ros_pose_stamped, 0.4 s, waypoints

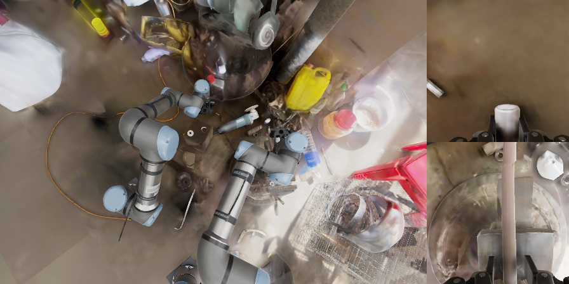R 711 -47 290, 0 0 -100, 85 -53 0, 36. L 658 456 18, 1 0 -100, -85 53 -1, 26. Camera 366 -6 1352, 14 18 -97, 79 -62 0
right_pose: {position: {x: 0.7112, y: -0.0473, z: 0.2901}, orientation: {x: 0.876, y: 0.483, z: -0.001, w: 0.001}}
right_gripper: {position: 0.0361}
left_pose: {position: {x: 0.6584, y: 0.4559, z: 0.0177}, orientation: {x: -0.484, y: 0.875, z: -0.002, w: 0.005}}
left_gripper: {position: 0.0259}

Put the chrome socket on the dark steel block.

right_pose: {position: {x: 0.7111, y: -0.0475, z: 0.3014}, orientation: {x: 0.876, y: 0.482, z: -0.001, w: 0.000}}
right_gripper: {position: 0.0358}
left_pose: {position: {x: 0.6575, y: 0.4564, z: 0.0296}, orientation: {x: -0.483, y: 0.876, z: -0.002, w: 0.002}}
left_gripper: {position: 0.0000}
